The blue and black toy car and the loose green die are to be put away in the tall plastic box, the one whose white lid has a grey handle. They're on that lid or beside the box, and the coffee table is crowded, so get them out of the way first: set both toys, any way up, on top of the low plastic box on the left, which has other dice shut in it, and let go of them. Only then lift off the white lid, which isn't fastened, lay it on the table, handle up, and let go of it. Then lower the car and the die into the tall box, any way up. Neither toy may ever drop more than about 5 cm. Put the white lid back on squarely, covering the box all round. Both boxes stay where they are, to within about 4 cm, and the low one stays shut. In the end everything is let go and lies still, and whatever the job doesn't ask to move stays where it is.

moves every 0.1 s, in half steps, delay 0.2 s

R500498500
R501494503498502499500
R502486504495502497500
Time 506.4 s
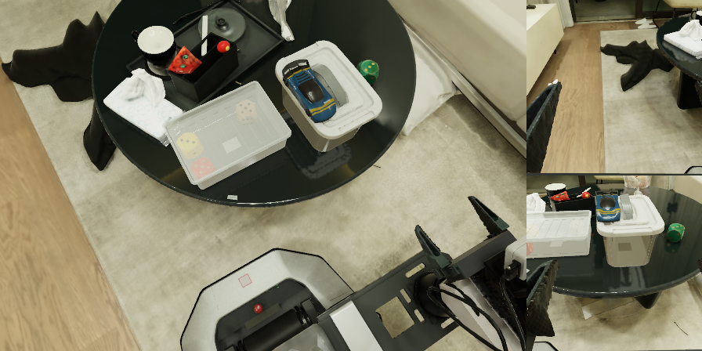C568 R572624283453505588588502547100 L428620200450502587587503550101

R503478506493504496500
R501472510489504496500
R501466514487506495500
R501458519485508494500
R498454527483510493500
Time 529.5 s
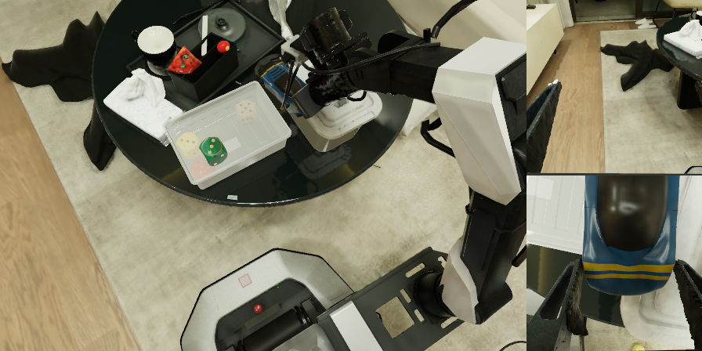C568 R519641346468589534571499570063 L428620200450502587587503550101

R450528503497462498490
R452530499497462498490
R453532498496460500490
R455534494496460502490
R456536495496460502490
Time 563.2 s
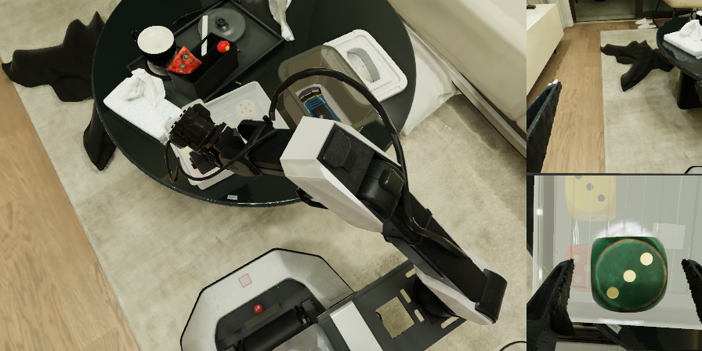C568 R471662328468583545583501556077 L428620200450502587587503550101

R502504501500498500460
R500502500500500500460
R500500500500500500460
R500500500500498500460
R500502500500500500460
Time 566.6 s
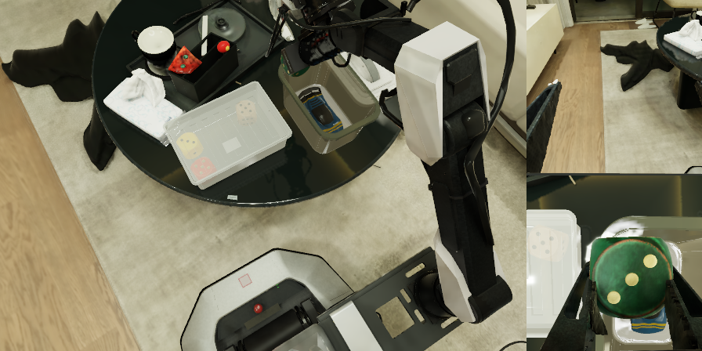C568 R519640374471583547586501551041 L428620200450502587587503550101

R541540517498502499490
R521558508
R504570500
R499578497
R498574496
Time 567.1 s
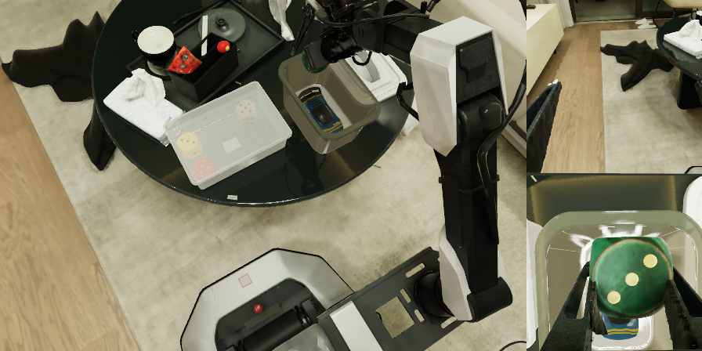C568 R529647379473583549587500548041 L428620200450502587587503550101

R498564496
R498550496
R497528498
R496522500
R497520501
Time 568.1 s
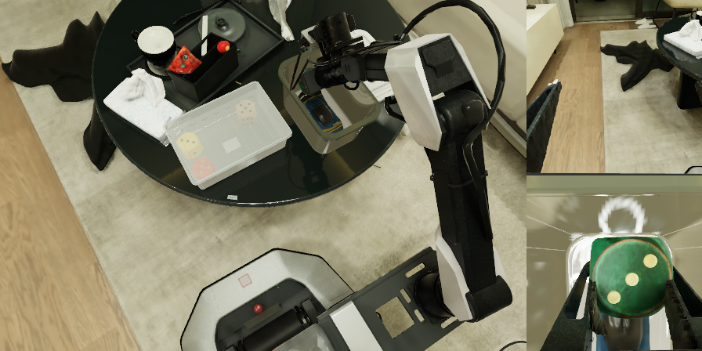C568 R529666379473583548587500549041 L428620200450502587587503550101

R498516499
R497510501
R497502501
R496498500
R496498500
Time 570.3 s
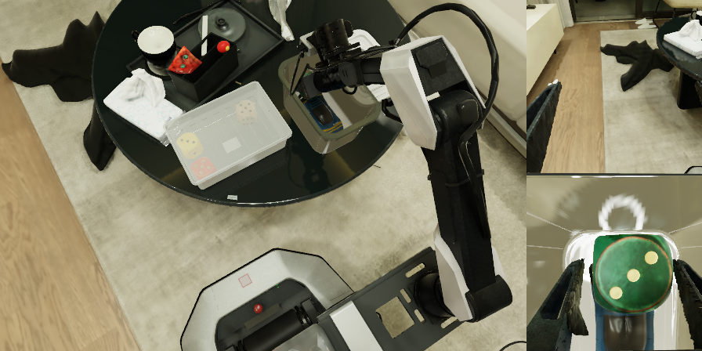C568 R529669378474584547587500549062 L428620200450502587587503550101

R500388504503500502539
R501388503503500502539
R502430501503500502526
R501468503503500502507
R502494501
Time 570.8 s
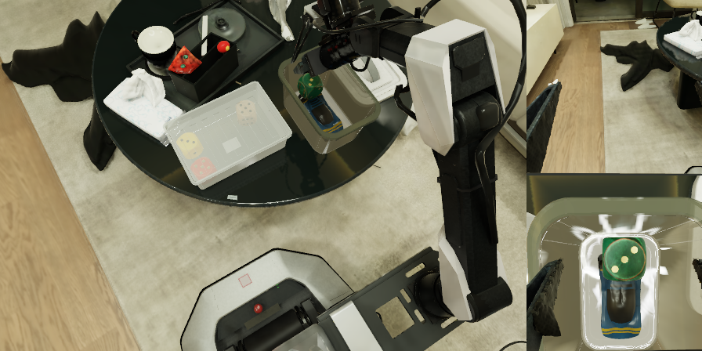C568 R529647378473584547587500549096 L428620200450502587587503550101

R503504499
R503506499
R502504501
hold
hold
hold
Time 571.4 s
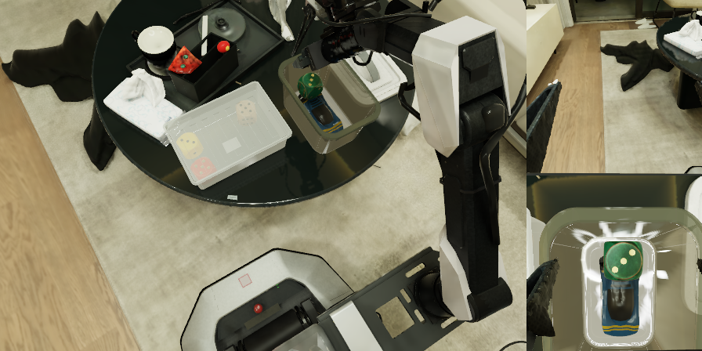C568 R529645378473583548587500549100 L428620200450502587587503550101

hold
R516498512502500501500
R561494538509502508500
R621486566517506515500
R677480578525510517500
R696468569531510514500
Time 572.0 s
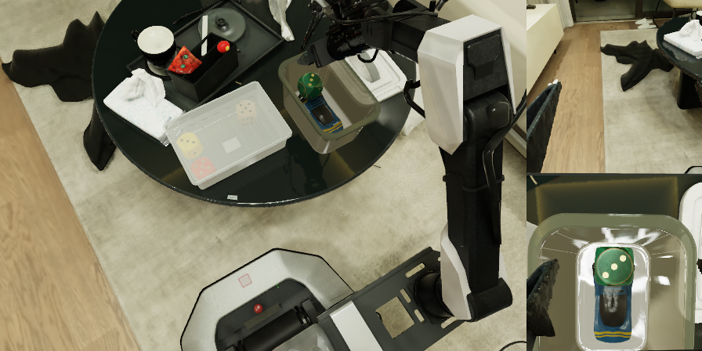C568 R534645382468580550586502551100 L428620200450502587587503550101

R677464546530508508500
R621472523520506505500
R556482507511504502500
R512490500
R498492499
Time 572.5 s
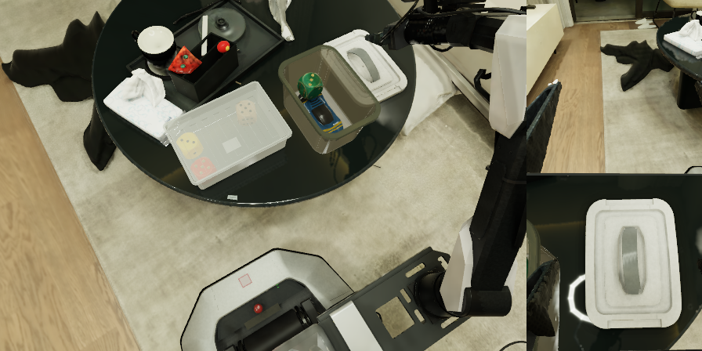C568 R571640395465566566588500547100 L428620200450502587587503550101

R497492501
R497492501
R497492501
R497492501
R497494501
hold
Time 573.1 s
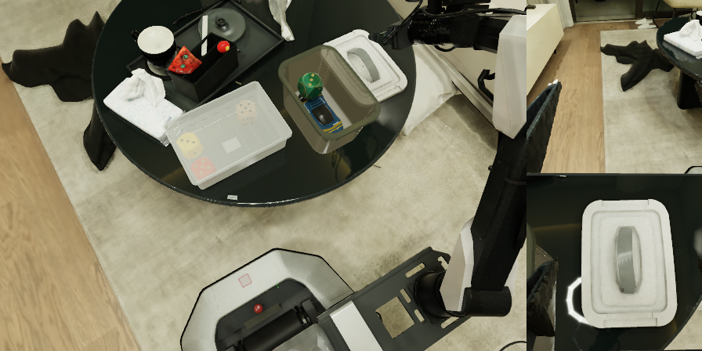C568 R572640395465565567589500547100 L428620200450502587587503550101

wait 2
R497524510500500500493
R493546519499500502493
R492568525497500501487
R494586526496502500491
R494586526496502500486
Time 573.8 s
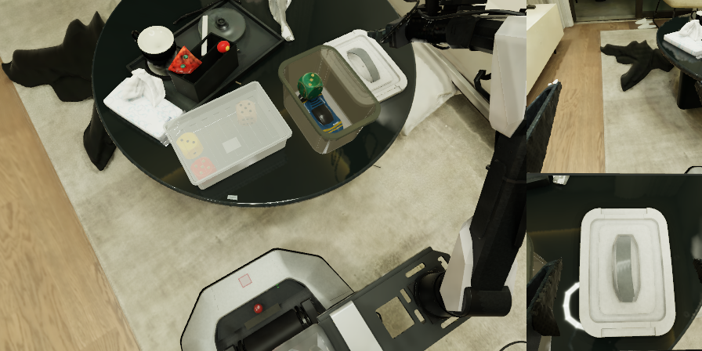C568 R570642397464563569588498547093 L428620200450502587587503550101

R492582525497502501490
R491580527497502501486
R492580525496502500491
R495556516496502500495
R497552512497502501486
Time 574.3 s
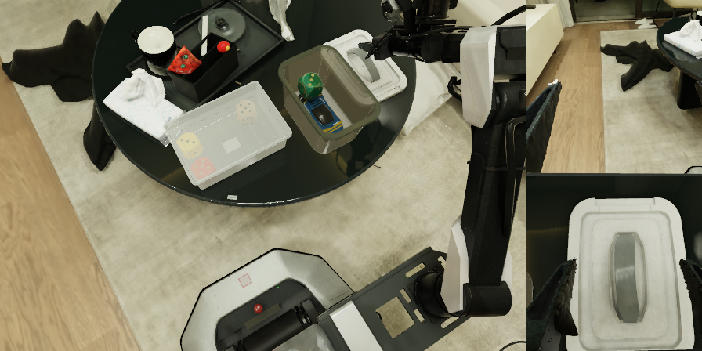C568 R569658403465564568588499547072 L428620200450502587587503550101

R497548512499502502487
R497546512499500502492
R497542505
R498536503497502501485
R498528503500502500485
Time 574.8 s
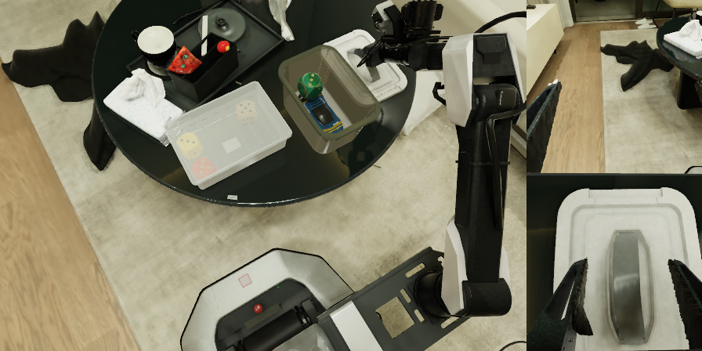C568 R568668407465565568589499546057 L428620200450502587587503550101

R498526503499500502491
R499528502
R502530501
R501526503
R501524503
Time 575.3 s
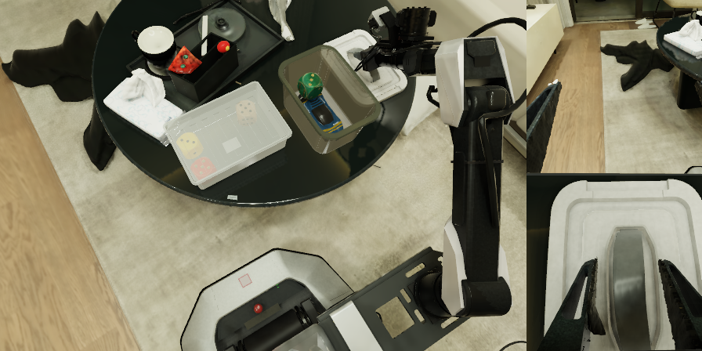C568 R567673408465565568589499546043 L428620200450502587587503550101

R499520502
R500514500498502499460
R500508500498502499460
R500506500499500502471
R500506500499500502476
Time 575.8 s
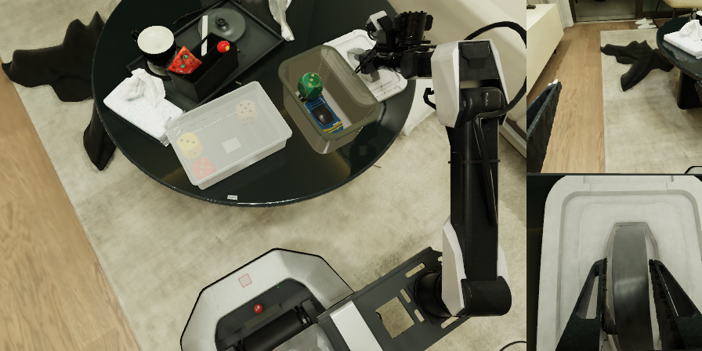C568 R567676408465565568589499546027 L428620200450502587587503550101

R503506499499502502476
R503506499499502502476
R501506498
R501504498
hold
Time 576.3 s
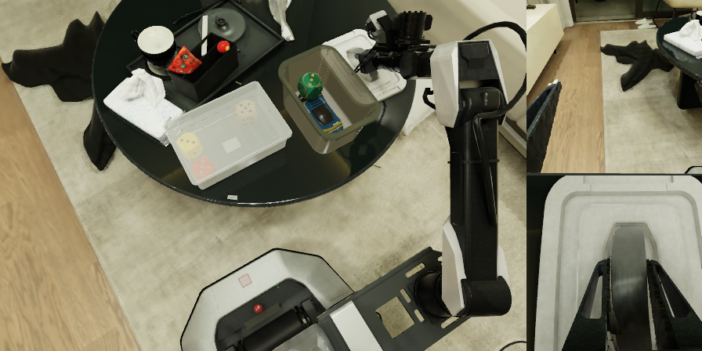C568 R567675408465564568589499546025 L428620200450502587587503550101

R501504498
hold
R501480498
R501458498
R504428500
R509402505
R515368511508500498490
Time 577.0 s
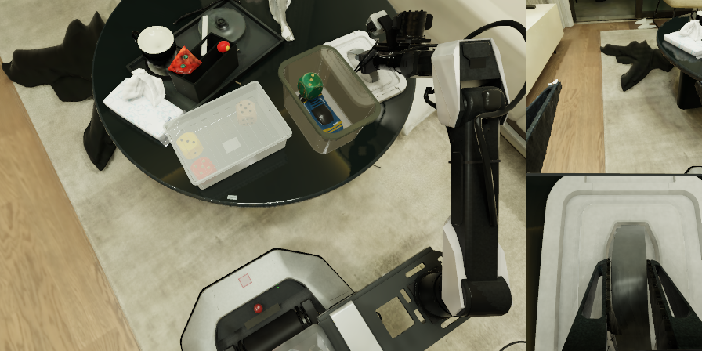C568 R567675407465567566589501546024 L428620200450502587587503550101

R518350513510500499490
R509346505510498499490
R502352497510498499490
R482386475508498498490
R465416461508498498490
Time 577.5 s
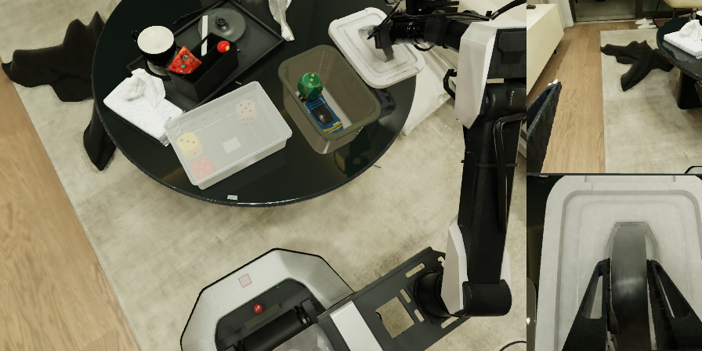C568 R569651406465568565589502545024 L428620200450502587587503550101

R453448447505496499490
R447462444504496500490
R449468445504498500490
R449468445507498500490
R446470445507496500490
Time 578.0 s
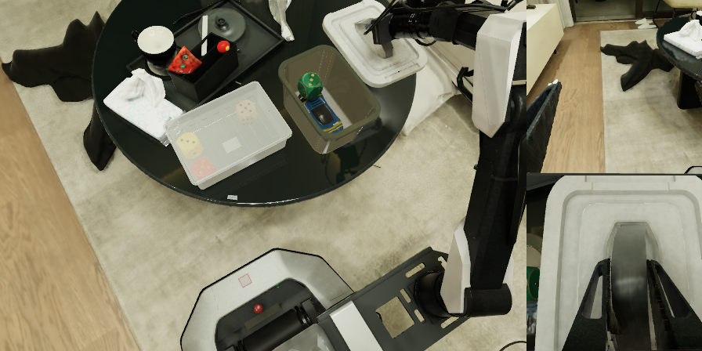C568 R561640396465567565589502546024 L428620200450502587587503550101

R447470444505496499490
R446470445505496499490
R446468445507496500490
R446470445506496501490
R448472446
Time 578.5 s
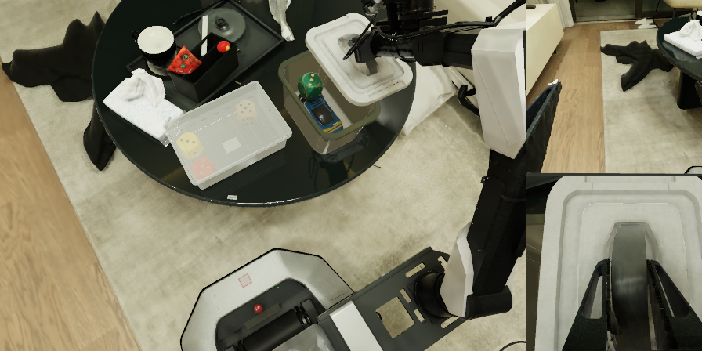C568 R550638383465567565588501547024 L428620200450502587587503550101

R447474448505498499490
R447478448507498500490
R462480466506496501490
R474496473504496500490
R482508480
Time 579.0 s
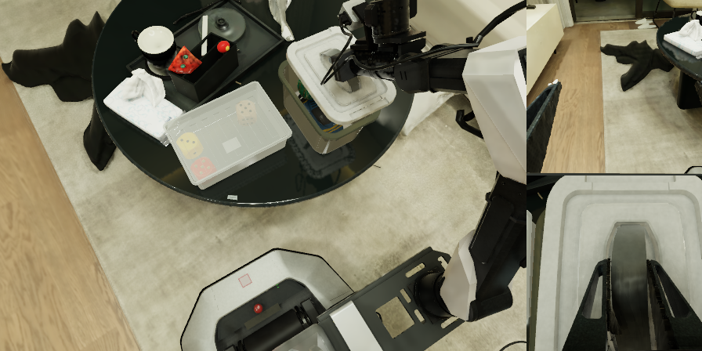C568 R538637370464567565588501548024 L428620200450502587587503550101

R479514476
R485514486
R493510496
R496510502
R496510502
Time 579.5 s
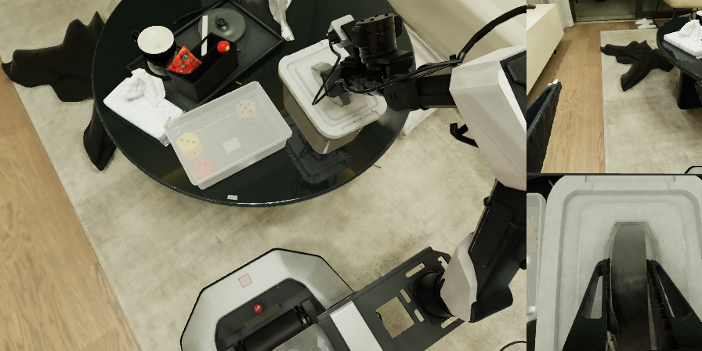C568 R535641365464567565587501548024 L428620200450502587587503550101

R497510501
R497508501
R498508503
R499508502
R499504502
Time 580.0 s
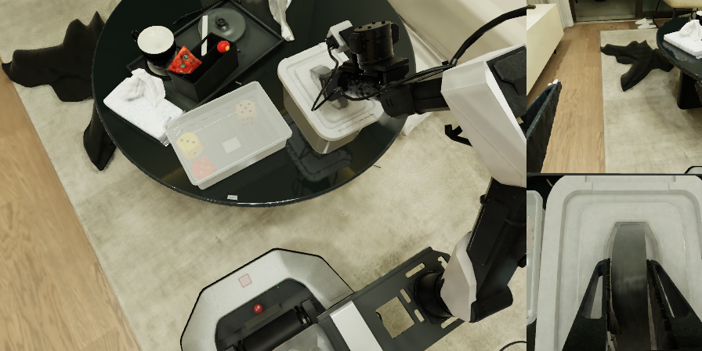C568 R534644366463566566587500548024 L428620200450502587587503550101

hold
hold
hold
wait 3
R500502500500500500522
R500502500500500500522
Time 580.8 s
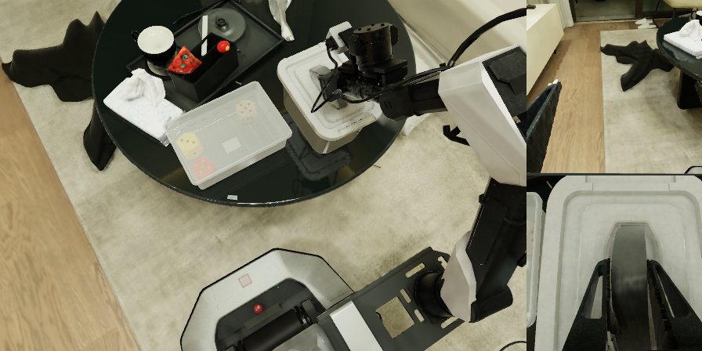C568 R534645366463565567587500549024 L428620200450502587587503550101

R501502498500500500519
R500494500
R500492500
R499492502
R499494502
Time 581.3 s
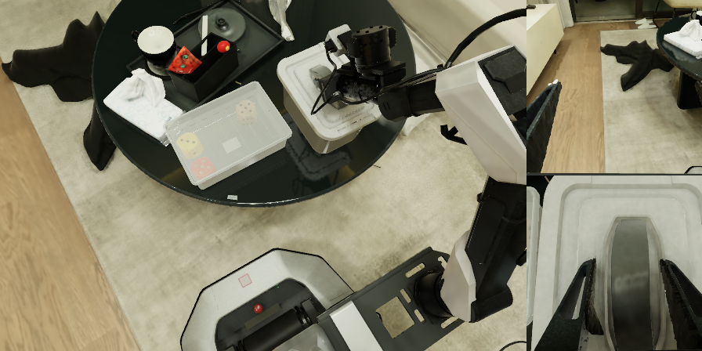C568 R534647366463566566587500548045 L428620200450502587587503550101

R500474500
R500456500
R501426498503500502521
R502410497503500502521
R504402493503500502536
R506400494503500502526
R502434497503500502515
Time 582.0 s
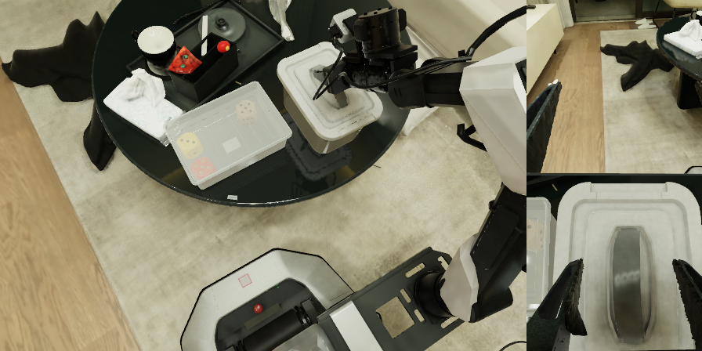C568 R535635364464567565587500549069 L428620200450502587587503550101

R502468501
R503496499
R503504499
hold
hold
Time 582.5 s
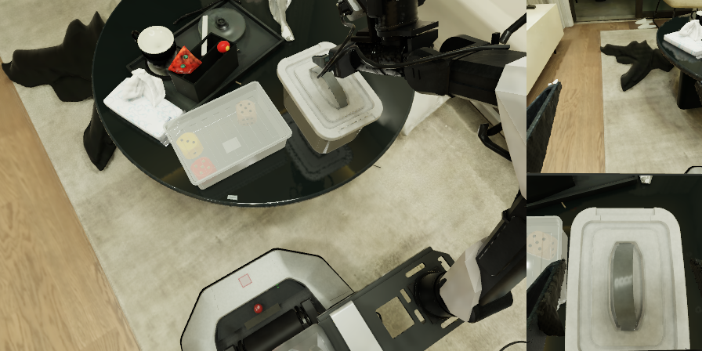C568 R535624364463564567587500549089 L428620200450502587587503550101

hold
hold
hold
hold
hold
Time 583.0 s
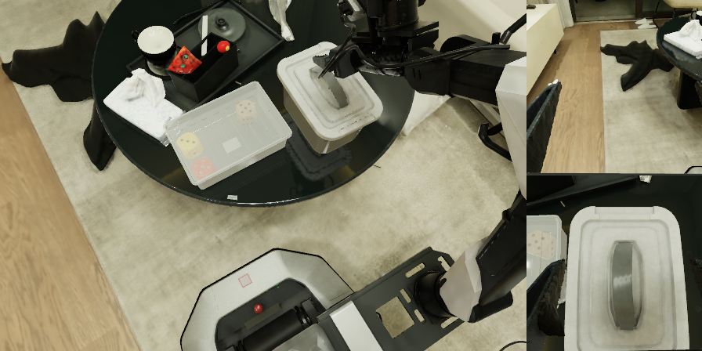C568 R535624364463565567587500549089 L428620200450502587587503550101

hold
hold
hold
hold
hold
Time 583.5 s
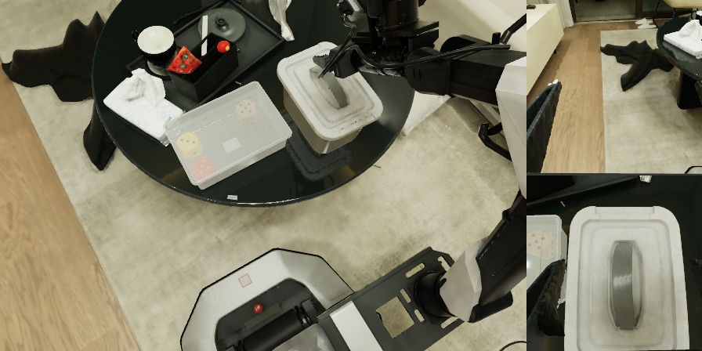C568 R535624364463565567587500549089 L428620200450502587587503550101

hold
hold
hold
hold
hold
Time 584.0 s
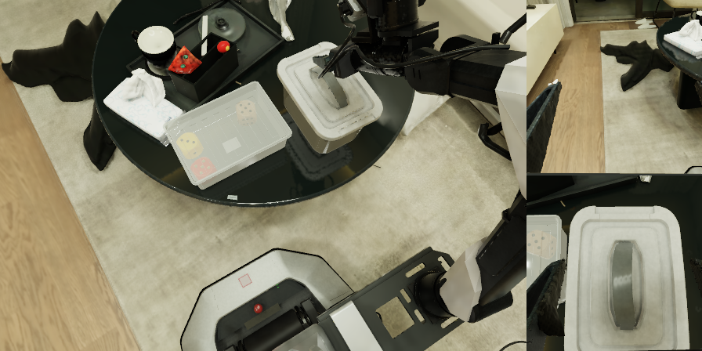C568 R535624364463565567587500549089 L428620200450502587587503550101

done
